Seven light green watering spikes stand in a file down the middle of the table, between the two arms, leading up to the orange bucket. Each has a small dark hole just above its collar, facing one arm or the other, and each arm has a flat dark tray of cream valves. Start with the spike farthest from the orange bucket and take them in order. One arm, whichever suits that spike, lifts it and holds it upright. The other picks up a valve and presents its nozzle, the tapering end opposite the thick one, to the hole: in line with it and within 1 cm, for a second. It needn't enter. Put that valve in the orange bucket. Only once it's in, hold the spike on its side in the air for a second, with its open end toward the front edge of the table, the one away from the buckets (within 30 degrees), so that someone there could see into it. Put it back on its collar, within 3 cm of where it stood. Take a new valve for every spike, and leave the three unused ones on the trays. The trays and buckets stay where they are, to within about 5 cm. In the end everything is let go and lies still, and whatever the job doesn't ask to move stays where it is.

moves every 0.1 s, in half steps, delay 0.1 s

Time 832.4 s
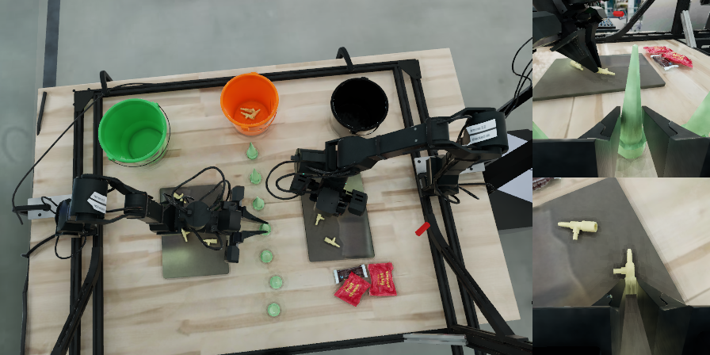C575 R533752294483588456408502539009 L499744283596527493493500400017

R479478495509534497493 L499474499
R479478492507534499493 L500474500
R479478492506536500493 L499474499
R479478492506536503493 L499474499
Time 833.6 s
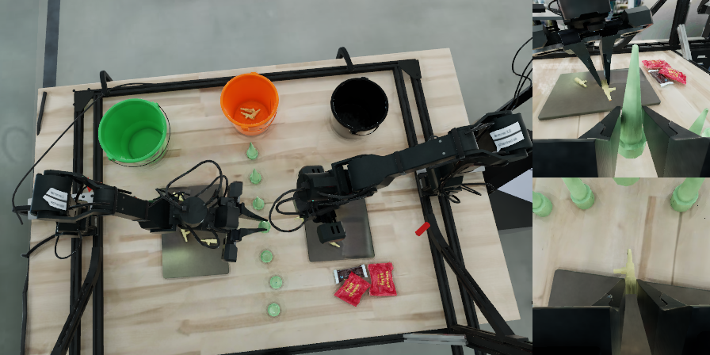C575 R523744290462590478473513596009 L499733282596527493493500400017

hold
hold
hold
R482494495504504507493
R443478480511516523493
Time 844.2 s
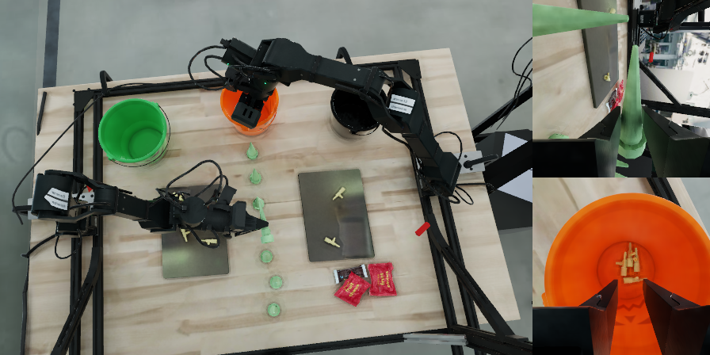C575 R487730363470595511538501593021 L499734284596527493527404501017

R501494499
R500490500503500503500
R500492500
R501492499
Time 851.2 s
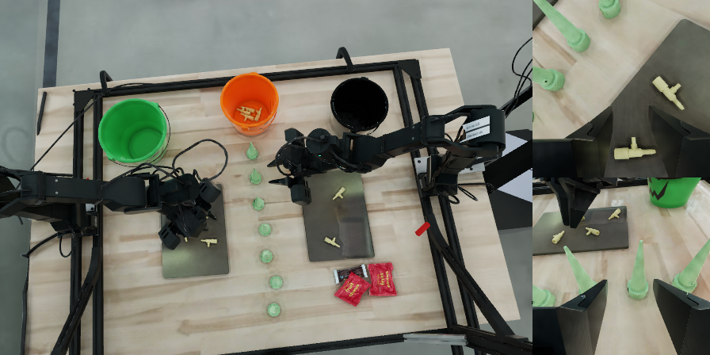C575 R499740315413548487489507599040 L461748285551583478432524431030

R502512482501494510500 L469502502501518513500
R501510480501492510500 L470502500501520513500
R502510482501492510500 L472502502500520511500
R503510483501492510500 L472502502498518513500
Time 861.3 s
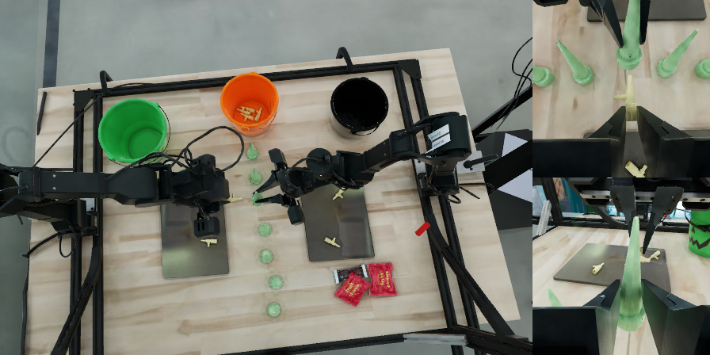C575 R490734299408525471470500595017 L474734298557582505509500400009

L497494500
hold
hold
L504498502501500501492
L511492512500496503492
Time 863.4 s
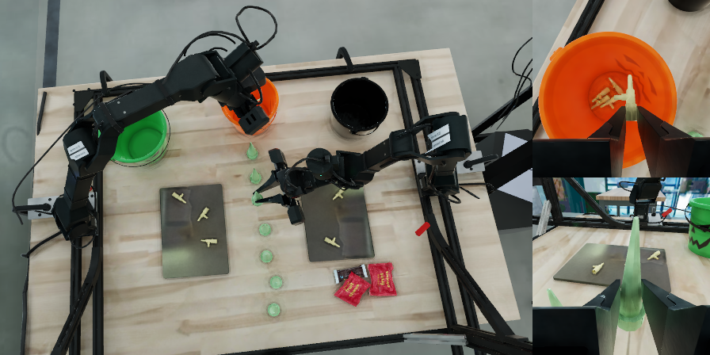C575 R490734299408525471470500595017 L488723360531593520555500417009

L494500525499494501492
L497500508
hold
hold
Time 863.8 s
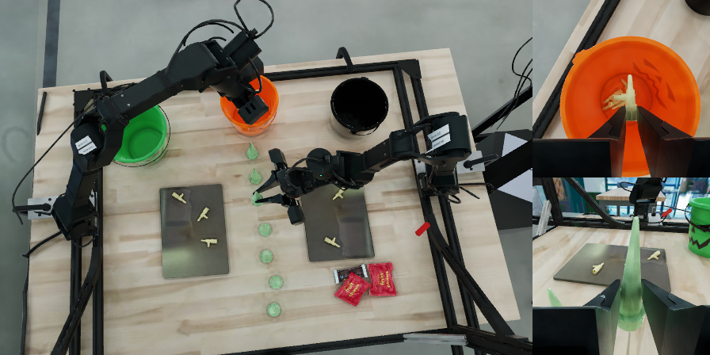C575 R490734299408525471470500595017 L487723363529594520557500418009

hold
hold
L501512501500500503492
L503522503497500506492
L504526502496500504492
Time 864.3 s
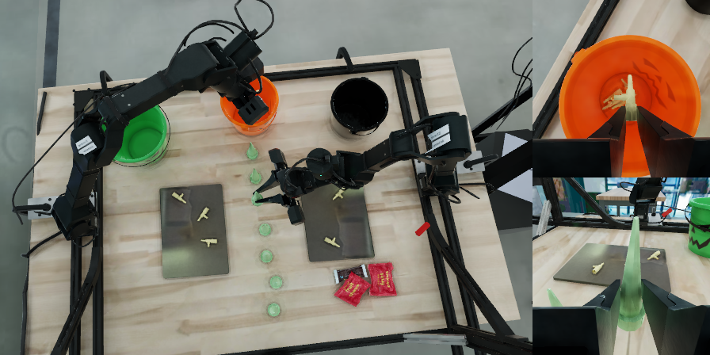C575 R490734299408525471470500595017 L488725363528594519557500418009

L503530503497500506492
L504528502497500506492
L504528502
L504526502496500504492
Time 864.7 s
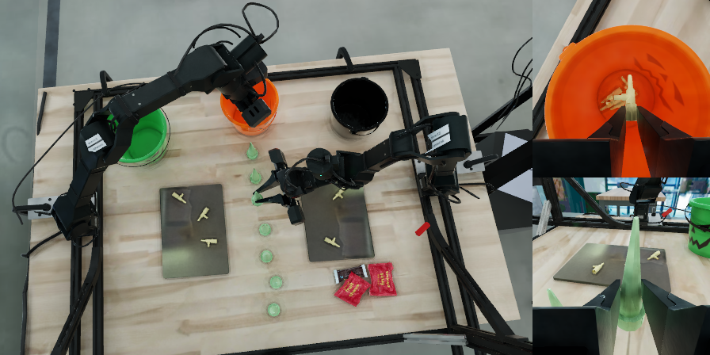C575 R490734299408525471470500595017 L488731364525595517557500418009

L504530502497500506492
L503528503497500506492
L503528503
L503528503496500504492
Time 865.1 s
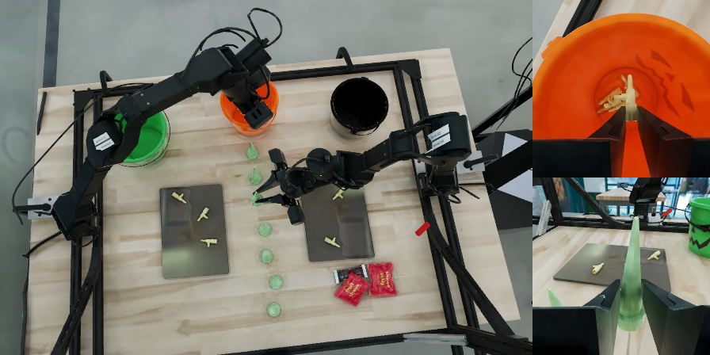C575 R490734299408525471470500595017 L489736364522596515557500418009

L503528503497500506492
L504528502497500506492
L504526502497500506492
L503528500497500506492
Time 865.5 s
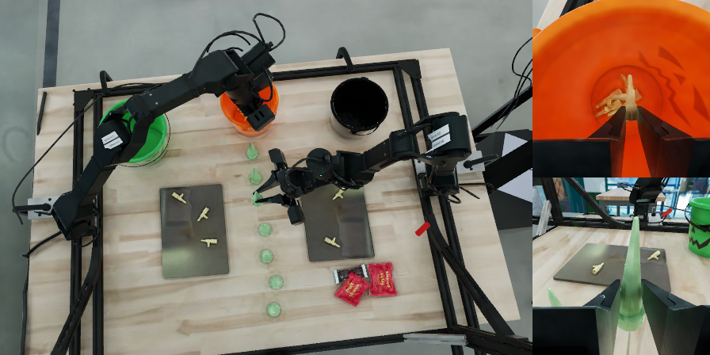C575 R490734299408525471470500595017 L489742364519597513557500418009

L504528502496500504492
L503518503499500501514
L501506499500500500513
L500502500500500500510
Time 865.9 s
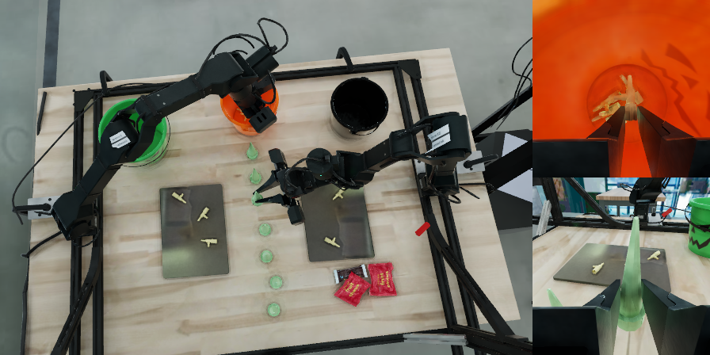C575 R490734299408525471470500595017 L490745365517598512557500418019

hold
L499490499
L497478497503500497500
R500500500457510489490 L497470497504500493500
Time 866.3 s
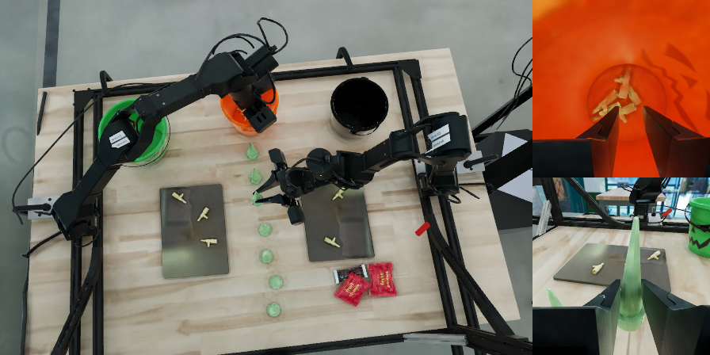C575 R490734299408525471470500595017 L489743364517598512557500418020

R500498500414522476490 L496470498504500493500
R500498500395526470490 L496474498
R500500500402524471490 L497474497503500497500
R500500500436516481490 L499480499
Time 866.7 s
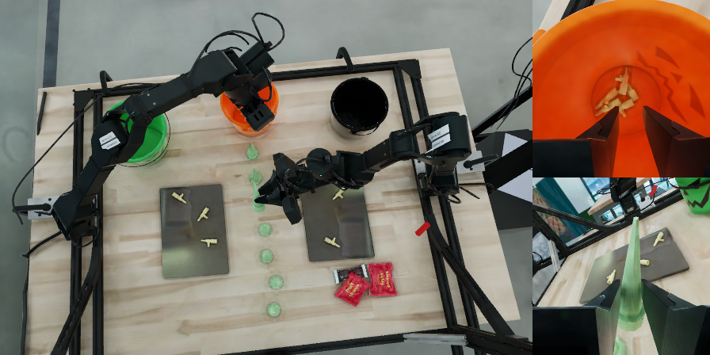C575 R490734299407525472492560580017 L489738364521597514557500418020

R500500500440516482490 L499482499502500496500
R500500500437516482490 L499482499502500496500
R500500500430516481490 L497482497503500497500
R500500500458510487490 L497490500
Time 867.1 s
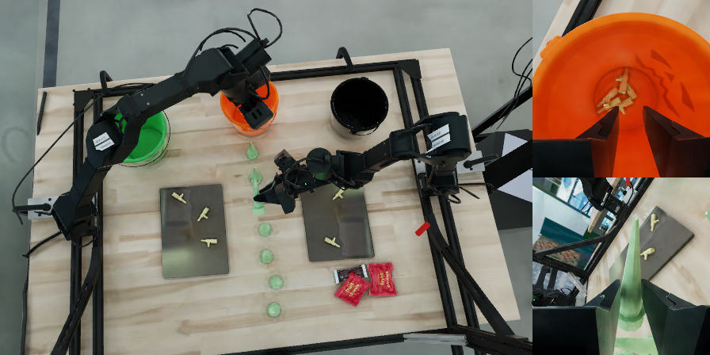C575 R490733300407525473510588547017 L488734364523596516557500418020

R500500500464510490490 L497490500501500499500
R500498500457510489490 L500488500
R500500500448512486490 L499486499502500496500
R500500500454512486490 L497488500
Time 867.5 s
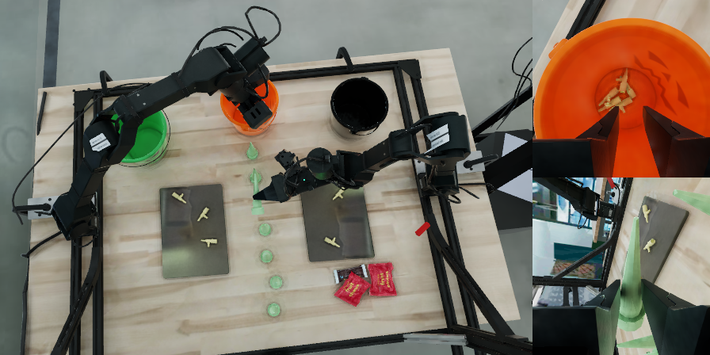C575 R490733300407525474520596518017 L488732364524595517557500418020

R500500500466508490490 L499492499
R499500499485504495490 L499492499
L500490500501500499500
L500494500
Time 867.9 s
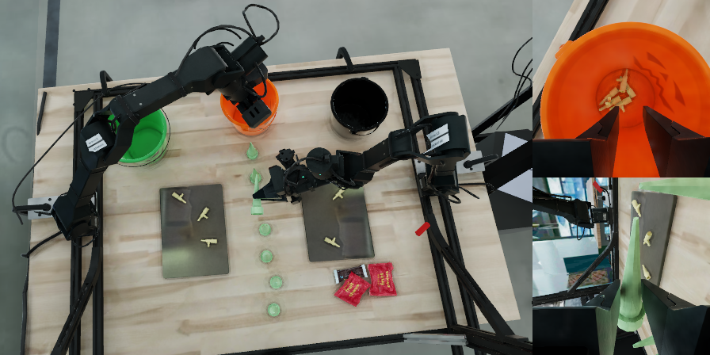C575 R489733300407526474526597504017 L488730363525595517557500418020

L499494499
L499492499501500499500
L499494499
L499494499
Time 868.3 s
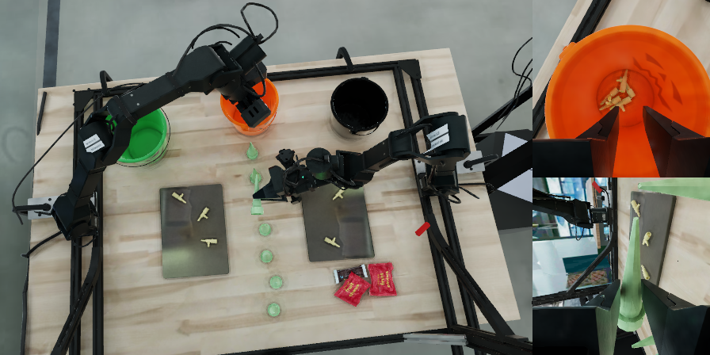C575 R489733300407526474526597504017 L488729363526595518557500418020

L499492499501500499500
L500494500
L499494499
L500492500501500499500
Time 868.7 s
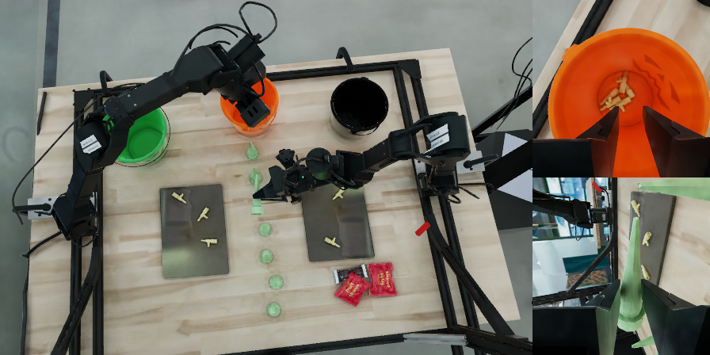C575 R489733300407526474526597504017 L488728363527594519557500418020

L500494500
L499494499
L497492497500500497500
L499494499
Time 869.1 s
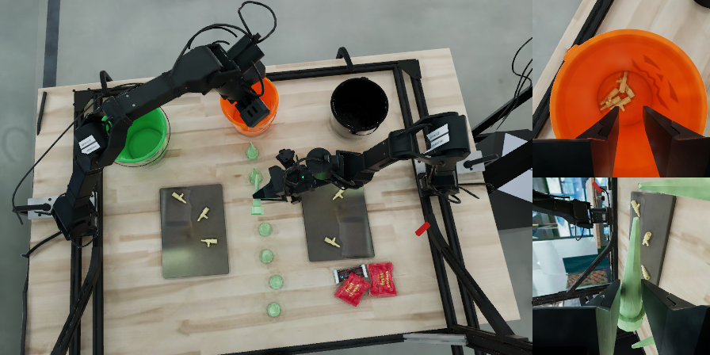C575 R489733300407526474526597504017 L487726363528594519557500418020

hold
hold
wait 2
R500498500542488513490 L494492497500500500510
R500500500587478525490 L490480490500500500510
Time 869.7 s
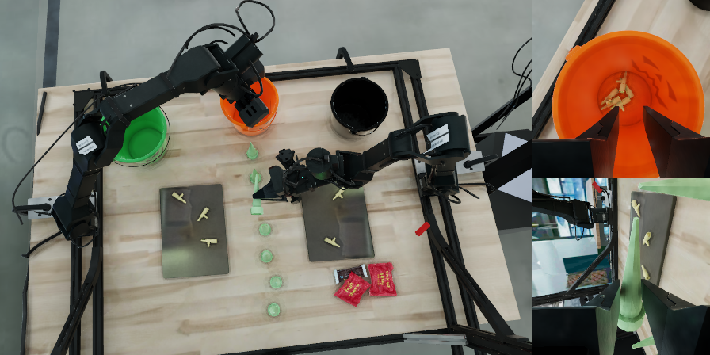C575 R489733300407525474523597511017 L487726363529594520557500418023

R501500499609472532490 L483484488501502501506
R501500499608474530490 L479488487501506501500
R500500500605474530490 L481496488501520507500
R500500500607474529490 L486498488501534513500
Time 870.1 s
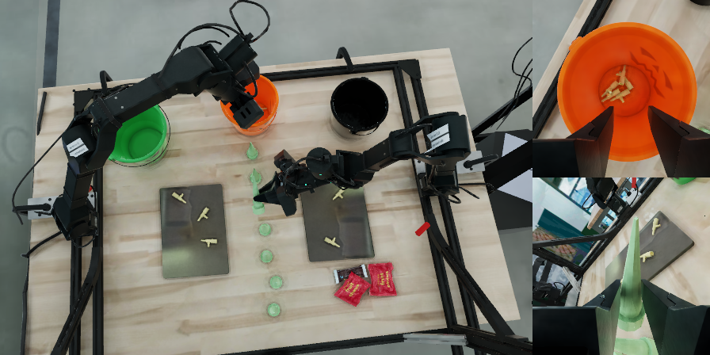C575 R490733299407525472494563578017 L484723360528594519553501415029

R500500500608474530490 L483498488501538513500
R500500500609474532490 L479500484501538513500
R501512499564484519490 L476500484502534511500
R501524499522494506490 L476498484501530510500
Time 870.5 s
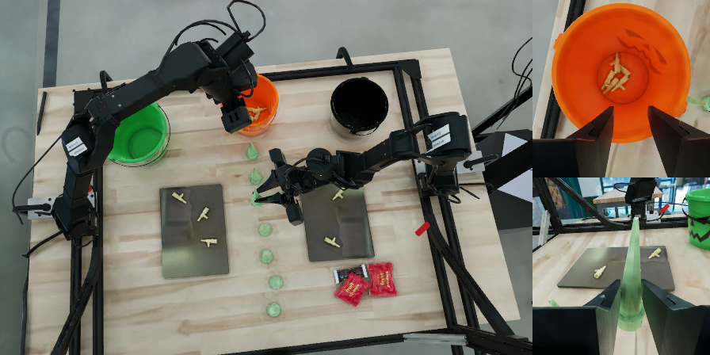C575 R490734300407525472470497595017 L480723357524596512529505404029

R501528499 L475500482500530508500
R500526500 L477500481500530508500
R500528500 L477500481500530508500
R501528499 L477500481500530508500
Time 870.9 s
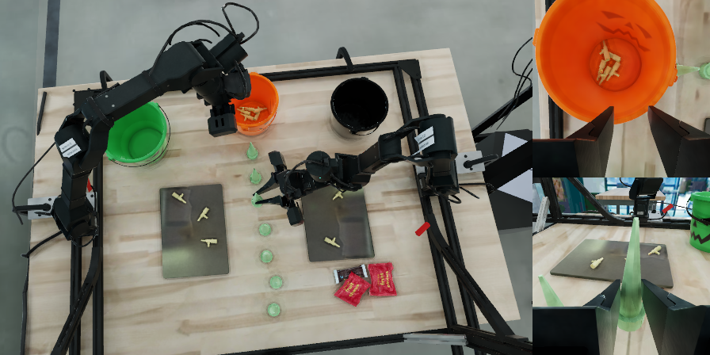C575 R490740299407524471471500596017 L475722353521598507508505400029

R500528500 L479504478500530508500
R501526501 L481506477500532508500
R501528499 L484508477498530507500
R500526500 L485508475498530507500
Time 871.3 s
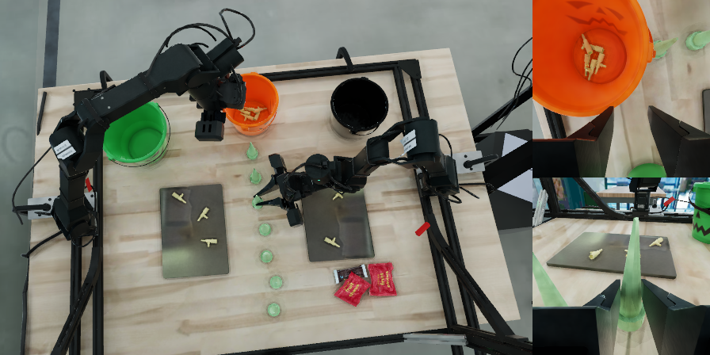C575 R490745299407525471471500596017 L471723349517599502486504401029

R500522500 L488510476497530506500
R500516500 L490510474497530506500
R501512499 L490512474497530506500
R500508497 L488510473500530506500
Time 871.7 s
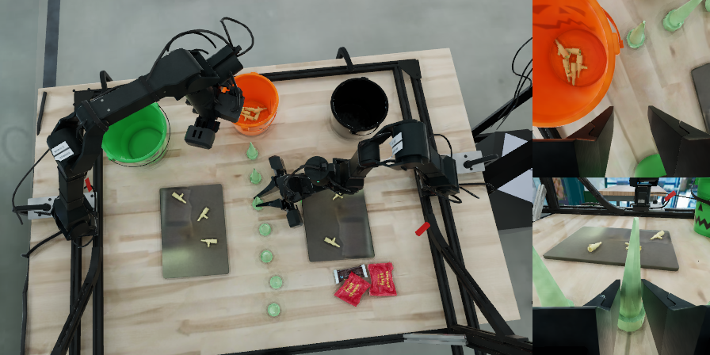C575 R490748299407525471471500596017 L469725343513599496467501406029

R499504499 L488510473498530504500
L488512473497530506500
R500502500499500499524 L488512476497530506500
R500502500499500499524 L488510476497528503500
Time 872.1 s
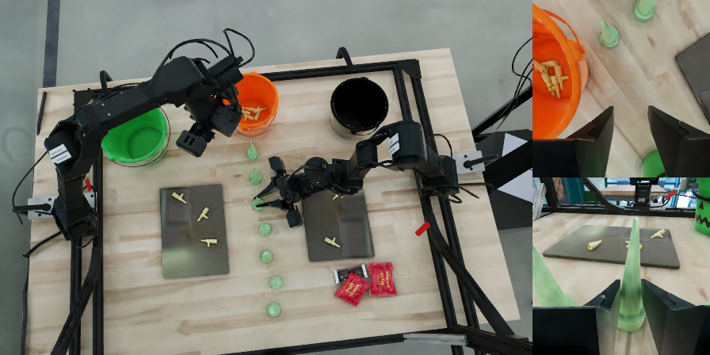C575 R490749299407525471471500596019 L466727338508599492448498415029

R501500499500500500521 L490510474497528503500
L491512473496530504500
R507500502 L490512474496530504500
R513498505 L490512474496530504500
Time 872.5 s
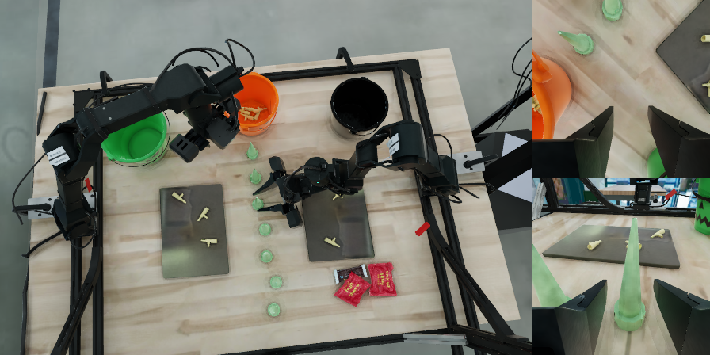C575 R490749299407525471471500596040 L464729332504599488432494427029

R515498505 L488510476496530504500
R515496505 L490510474496528501500
R515496505 L488512473493528501500
R515496508 L490510474493530501500
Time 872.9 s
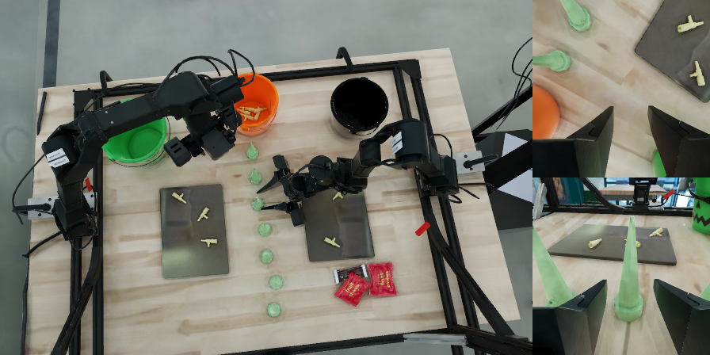C575 R493748300407525472471500596040 L462732327500599483419491442029

R514496509 L488510476494530503500
R512496510 L488512473496528501500
R511496512 L488512473494528503500
R509498513 L488510473493530501500
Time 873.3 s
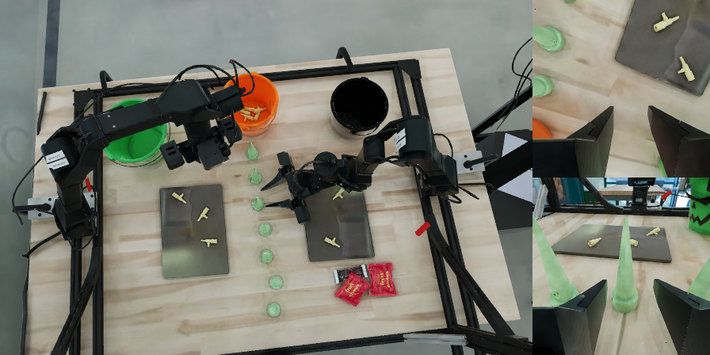C575 R496747303407525472471500596040 L459733322496598480409488460029

R508498514 L488510476493530501500
R507498516500504500500 L488512473493528501500
R505498514 L490510474492528500500
R504498516 L488510473492528500500
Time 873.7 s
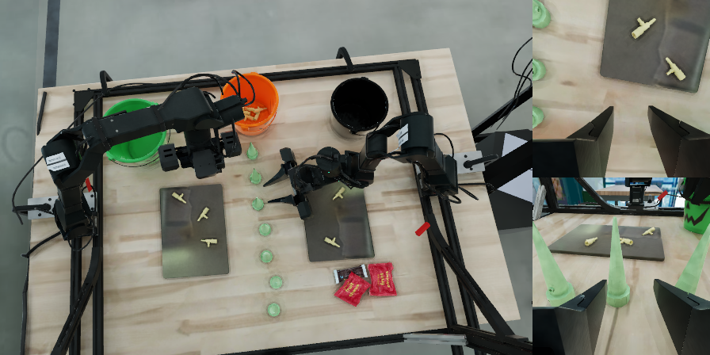C575 R497747305407525473472500596040 L457735317491597476403486479029

R502498517500502500500 L487512474492528500500
R502500517 L488512476493528501500
R502500514501502499500 L490510474492528500500
R504500516501504499500 L491512473492528500500
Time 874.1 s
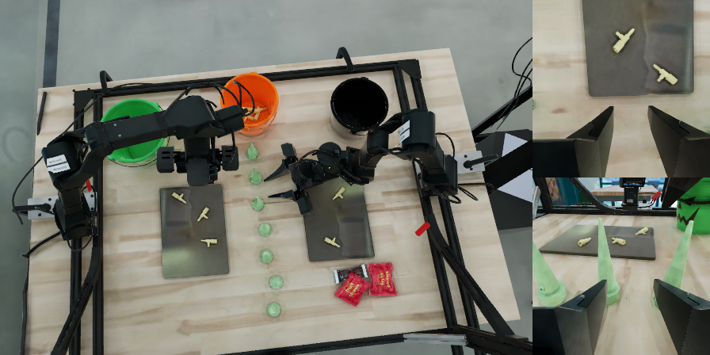C575 R497747309407525474474501596040 L455737312487595472401486499029

R502500517 L491514473490528498500
R502500517 L492514474490530498500
R502498517500502500500 L498514474490530498500
R501498516 L502516476490530498500
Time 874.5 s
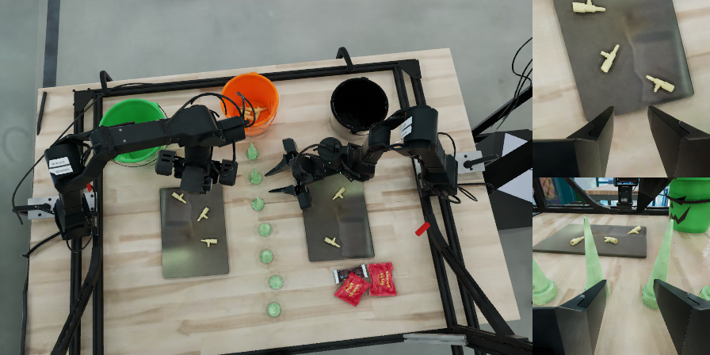C575 R498746312406525476476500597040 L453740307482593469403488520029

R501500510 L500510486493520498500
R500498508501502501500 L506510489493516498500
R501498510 L509512489493516498500
R501500510 L507512488493518498500
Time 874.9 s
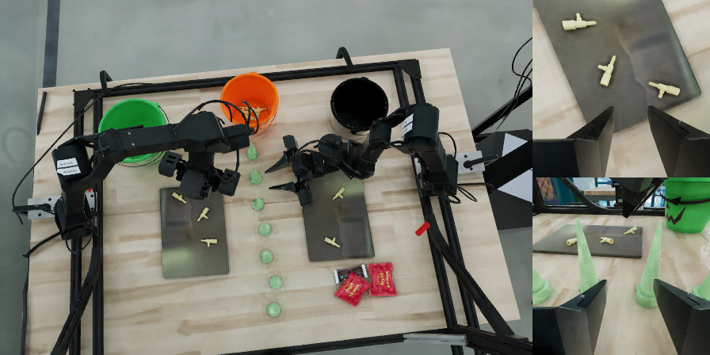C575 R498746314406525477476500597040 L454742304479592466406491533029

R501500510 L507510490493516498500
R503500509500502500500 L509510489494514500500
R501500510 L510508490496514498500
R501500507 L506508492496514498500
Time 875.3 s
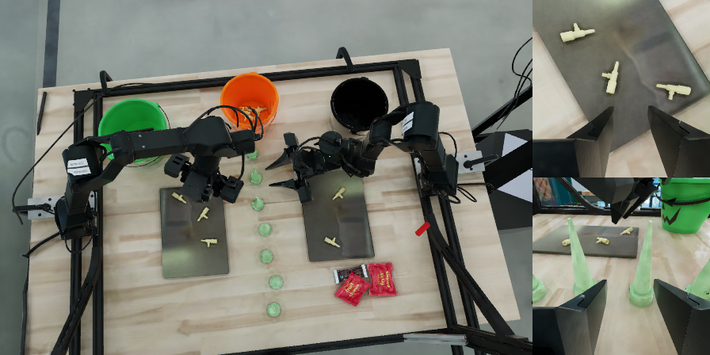C575 R498746316406525478477500597040 L456744302476590465410493543029

R500500506 L506508495494512497500
R500500506 L506508495496510498500
R501500507 L507506493496508498500
R501500507 L506504495496508498500
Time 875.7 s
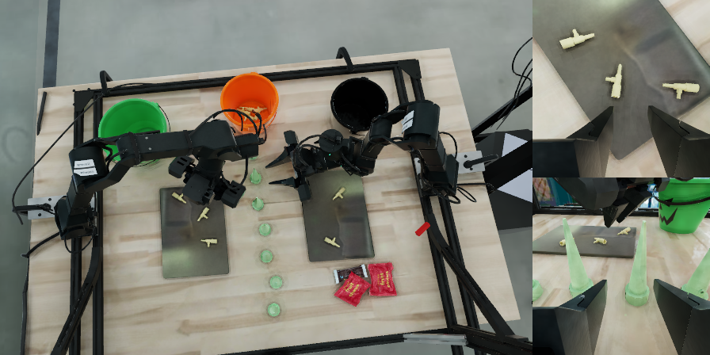C575 R498746317406525478478500597040 L457746301474590463413495550029

R501500504500502500500 L504506493496510498500
R501500504 L506506495497508500500
R500500506 L506506495497508500500
R500500506 L504504496496508498500
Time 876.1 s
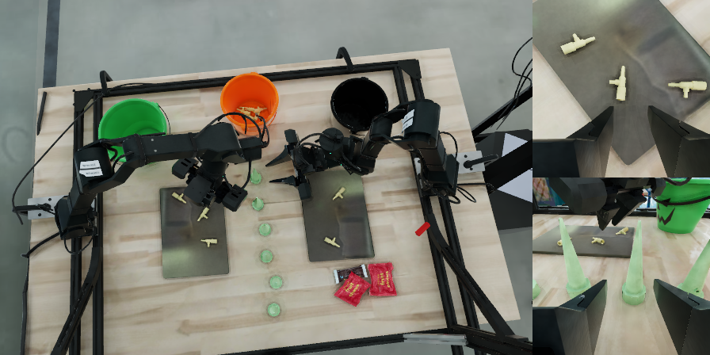C575 R498746318405525479478500598040 L458747300473589463416497554029

R500500506 L504504496496508498500
R501500504 L506506495496508498500
R501500504 L506506495497510500500
R500500506 L506506495497510500500
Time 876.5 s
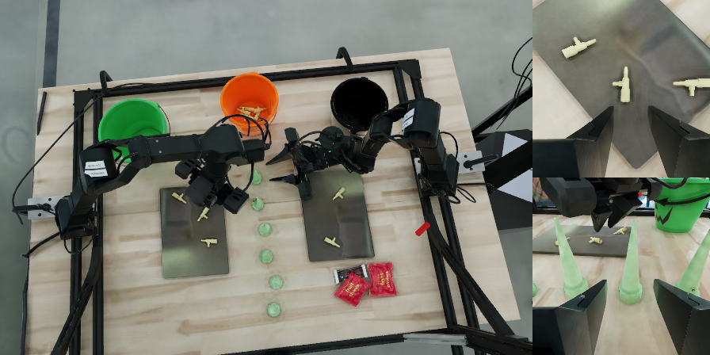C575 R498746319405525479479500598040 L459748299471588462419499559029

R501500504 L503504497497506500500
hold
hold
hold
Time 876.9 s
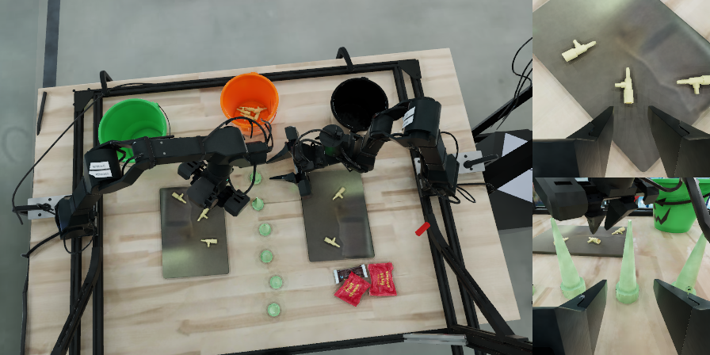C575 R498746320405525479479500598040 L459748299470587461421500561029

hold
R490502498 L497506497
R482504495 L496512493
R476506495 L495514491
R477508496 L493514493
R477508496 L493516493
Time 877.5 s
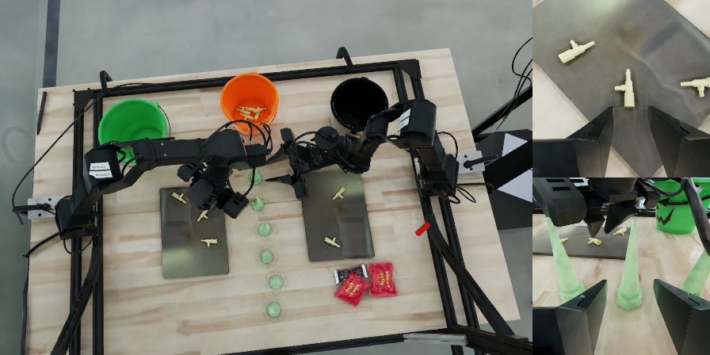C575 R494747319405524479478499598040 L458751297470587461421500562029

R477506496 L495516491
R477506496 L495514491
R477506496 L493514493
R480504497 L495512494
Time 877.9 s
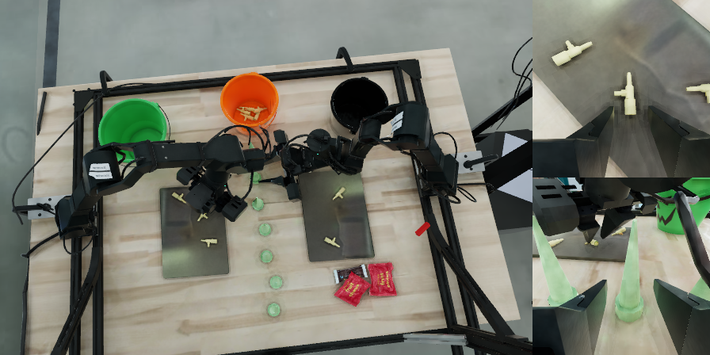C575 R490748318405525479478499598040 L457754296470587461421500562029

R487504498 L496512496
R492502500499502499460 L497508497499498501470
R496502498499502499460 L497504497499498501470
R499502499500500500473 L499502499500500500482
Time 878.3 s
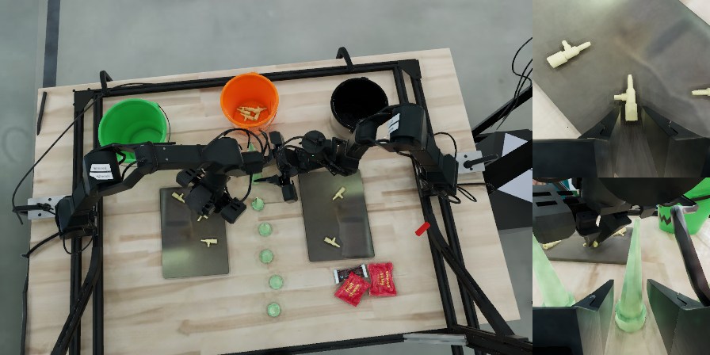C575 R488749318405525479479500598017 L456755295470587461421501561009

R500500500500500500484 L499502499500500500492
R500502500500500500484 L499502499500500500492
R500500500500500500484 L499500499500500500492
R504490502 L499490499
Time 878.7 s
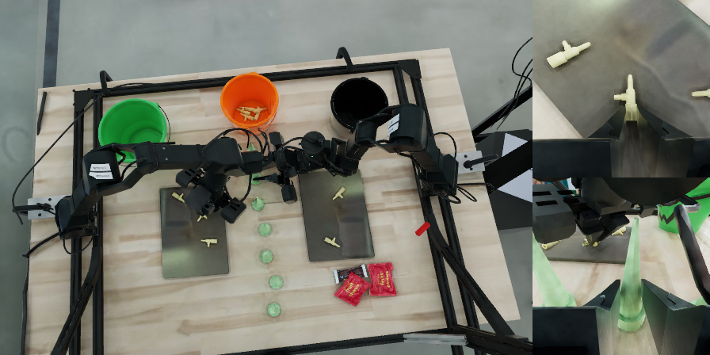C575 R488749317405525480479500598017 L456755295471587461421501561009

R508482500 L500478500503496500492
R513478502 L501470501507484499492
R514480500 L501470501510474499492
R516480502 L500472500511468498492
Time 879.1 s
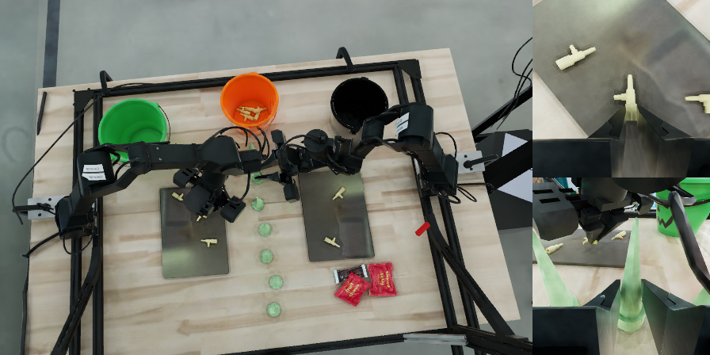C575 R490745318405525480479500598017 L456751295474589462416498554009

R516480502 L503470500513466496492
R517480501 L503470500513464496492
R516482502 L501470501511464498492
R516482502 L500470500511462498492
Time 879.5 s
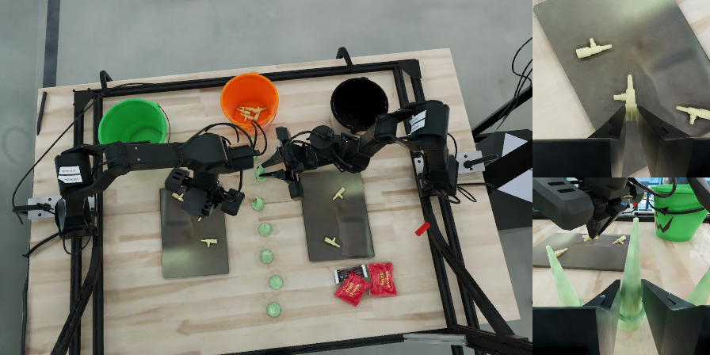C575 R493741318405525480479500598017 L457745295484592465405496531009

R516480502 L500470500510462496492
R517480501 L500470500509462495492
R517482501 L501470501507462496492
R516482502 L501470501506462495492
